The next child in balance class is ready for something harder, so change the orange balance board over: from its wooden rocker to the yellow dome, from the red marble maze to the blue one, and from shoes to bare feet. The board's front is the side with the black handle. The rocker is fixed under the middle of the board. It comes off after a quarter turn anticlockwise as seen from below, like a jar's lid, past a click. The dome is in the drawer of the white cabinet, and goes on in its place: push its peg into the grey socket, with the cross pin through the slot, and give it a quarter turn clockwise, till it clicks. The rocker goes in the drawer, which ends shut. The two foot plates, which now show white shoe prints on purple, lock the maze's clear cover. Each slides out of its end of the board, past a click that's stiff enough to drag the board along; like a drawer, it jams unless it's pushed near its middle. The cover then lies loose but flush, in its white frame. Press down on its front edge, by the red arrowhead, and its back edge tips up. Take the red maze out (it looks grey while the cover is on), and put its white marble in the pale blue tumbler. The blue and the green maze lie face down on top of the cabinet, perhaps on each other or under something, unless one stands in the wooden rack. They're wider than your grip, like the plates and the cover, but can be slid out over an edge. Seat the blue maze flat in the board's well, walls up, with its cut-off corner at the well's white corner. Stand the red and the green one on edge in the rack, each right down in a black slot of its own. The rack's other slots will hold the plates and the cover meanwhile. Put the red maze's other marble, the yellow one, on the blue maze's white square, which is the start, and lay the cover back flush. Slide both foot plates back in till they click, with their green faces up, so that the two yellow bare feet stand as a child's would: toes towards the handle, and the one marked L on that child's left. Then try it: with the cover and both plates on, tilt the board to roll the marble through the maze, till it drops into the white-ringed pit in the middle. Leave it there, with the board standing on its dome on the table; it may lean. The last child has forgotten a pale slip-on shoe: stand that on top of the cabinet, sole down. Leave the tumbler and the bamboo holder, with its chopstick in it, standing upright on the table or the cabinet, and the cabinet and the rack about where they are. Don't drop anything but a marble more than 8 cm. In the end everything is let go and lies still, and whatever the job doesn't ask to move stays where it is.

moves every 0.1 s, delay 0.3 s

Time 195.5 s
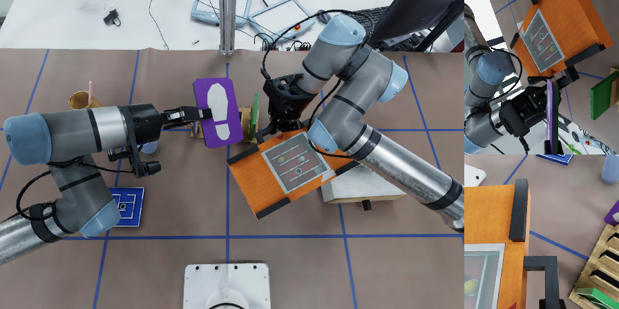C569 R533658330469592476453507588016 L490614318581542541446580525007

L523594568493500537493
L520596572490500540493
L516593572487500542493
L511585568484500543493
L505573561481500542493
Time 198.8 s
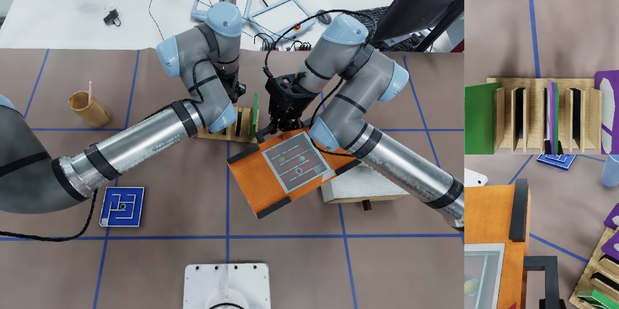C569 R533657330466591474452507588016 L497670361500600500400500508008

R501500500499500501490 L500514498
L500514497
R500500500499500501490 L500512497
L501512497
L500511498
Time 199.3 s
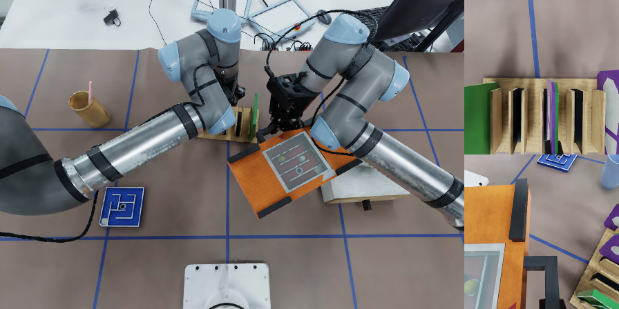C569 R533657330465590474452507588016 L497673361500600500400500508008

L500511498
L500510498
L501509498
L501508498
L501506497
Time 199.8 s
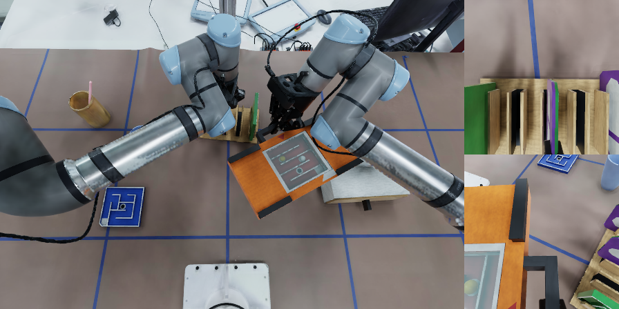C569 R533657330464589473452508587016 L497676361500600500400500508008

L502505497
L502505497
L501506498
L501506498
L501506498
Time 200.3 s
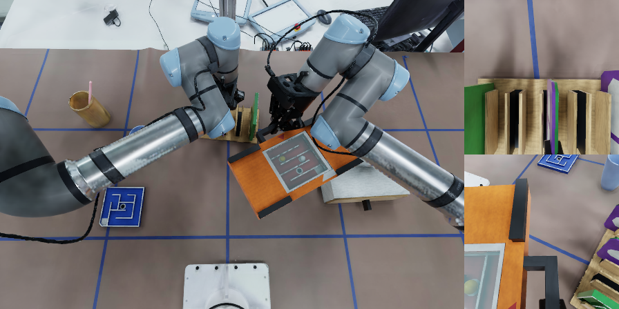C569 R533657330464589473452508587016 L497678361500600500400500508008

L502506498
L502505498
L502505498
L502505498
L502505498
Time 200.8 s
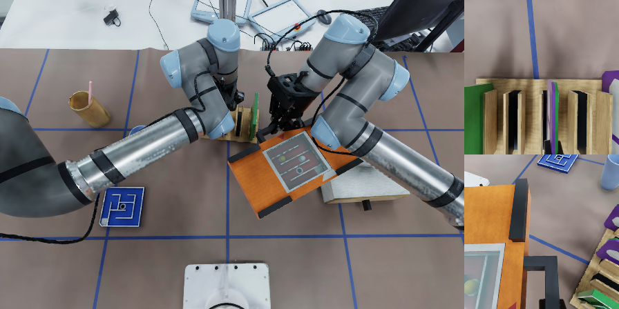C569 R533658330464589473452508587016 L497679361500600500400500508008

L502504498
L502503497
L502502497
L502502497
L502501498
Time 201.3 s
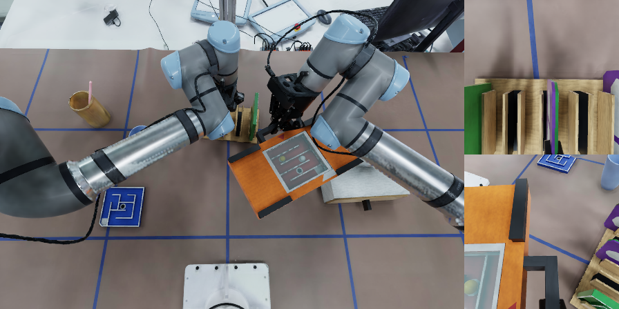C569 R533658330464589473452508587016 L497681361500600500400500508008

L501501498
hold
hold
hold
hold
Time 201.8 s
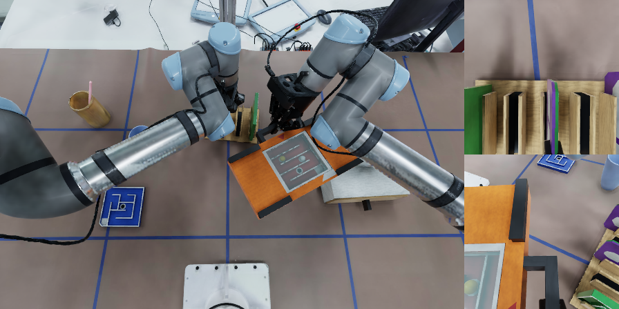C569 R533657330464589473452508587016 L497681360500600500400500508008

L499499501500500500533
L499500501500500500533
L499500501500500500533
L499500501500500500533
L499500501500500500525
L499500501500500500511
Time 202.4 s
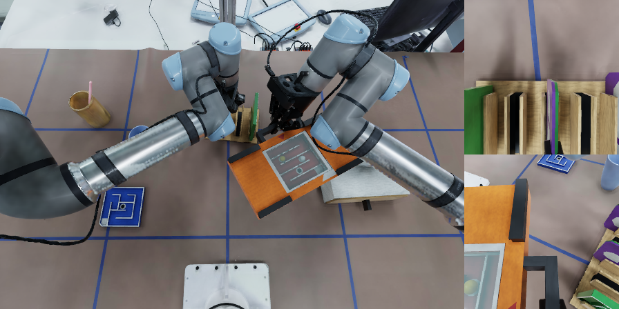C569 R533657330464589473452508587016 L497681360500600500400500508011

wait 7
L500487500
L500473499
L497456499
L494443499
L488451499
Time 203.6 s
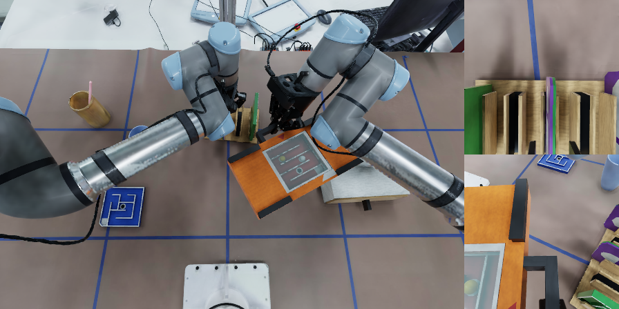C569 R533657330464589473452508587016 L497680361500600500400500508040

L483463499
L480475499
L482485499
L481491499
L480495499
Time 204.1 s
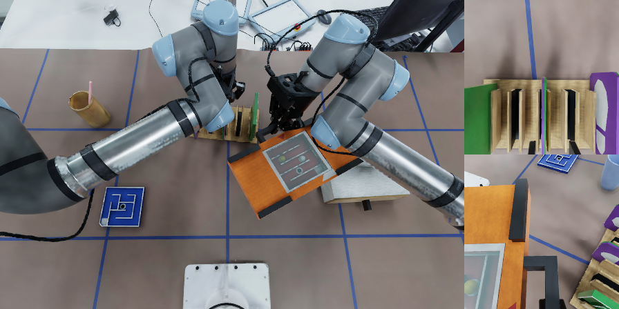C569 R533657330464589473452508587016 L495667360500600500400500508040

L478497499
L477498499
L480499499
L481499499
L481499498
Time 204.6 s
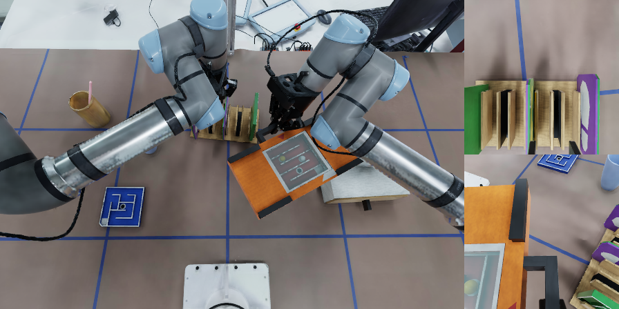C569 R533657330464589473452508587016 L489665360500600500400500508040

L482499498
L482499499
L484499499
L485499499
L487499499
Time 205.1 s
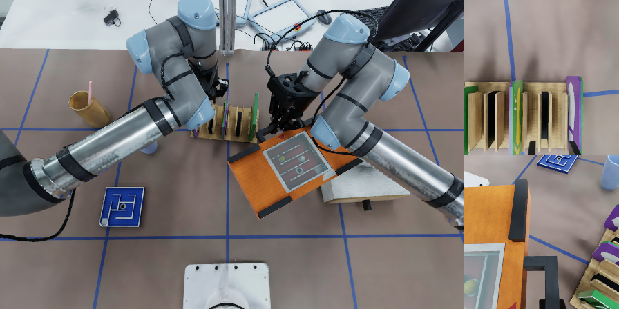C569 R533657330464589473452508587016 L482665360500600500400500508040

L489499499
L490499499
L491499499
L491499499
L492499499
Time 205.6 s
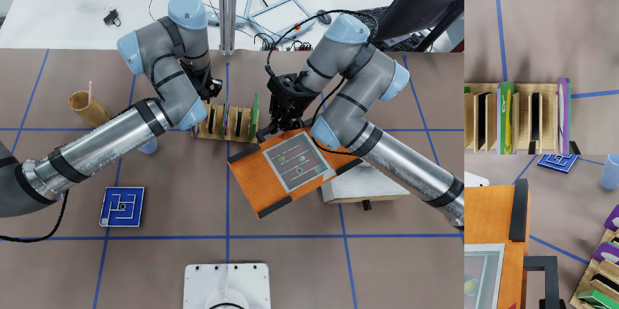C569 R533657330464589473452508587016 L478665360500600500400500508040

L492499499
L493499499
L494499500
L495499500
L495499500
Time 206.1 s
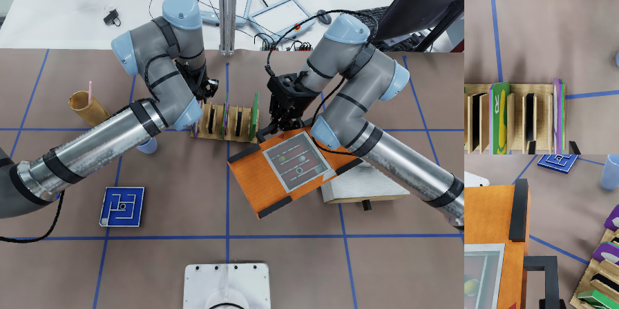C569 R533657330464589473452508587016 L475665360500600500400500508040

L496499499
L496499499
L496499499
L496499499
L496499500
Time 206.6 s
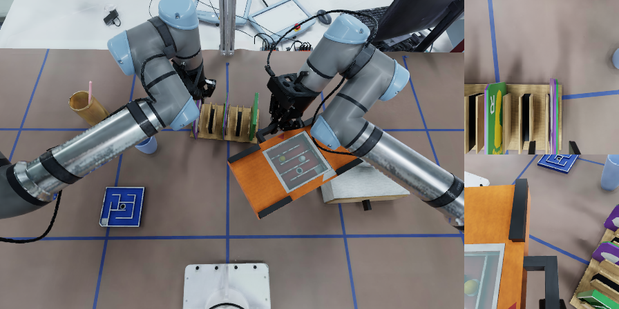C569 R533657330464589473452508587016 L473665360500600500400500508040

L497499500
L497499500
L497499499
L496499499
L497499499
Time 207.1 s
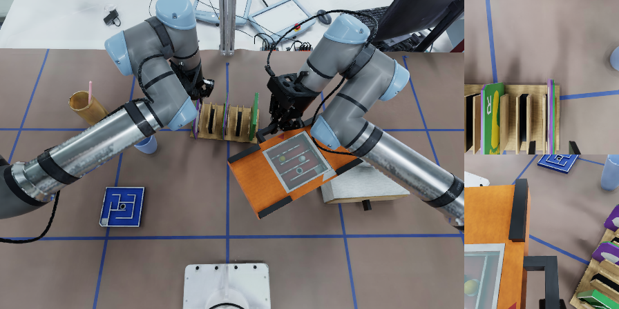C569 R533657330464589473452508587016 L472665359500600500400500508040

L498499499
hold
hold
hold
hold
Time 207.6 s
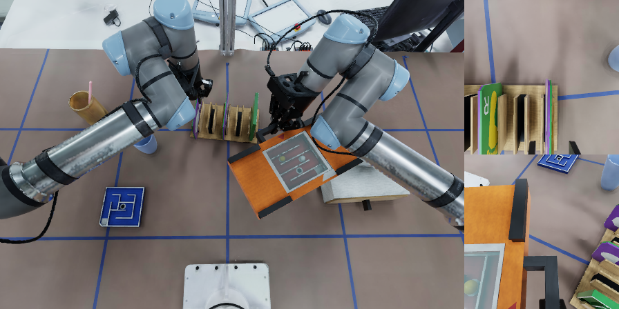C569 R533657330464589473452508587016 L471665359500600500400500508040

L500506500
L500512501
L500517501
L500523500
L501526499
L501526499
L501527499
L501527499
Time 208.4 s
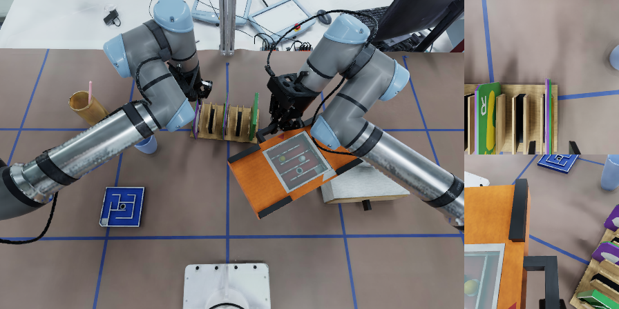C569 R533657330464589473452508587016 L471666360500600500400500508040

L501527499
L501527499
L501527498
L501527498
L501521498
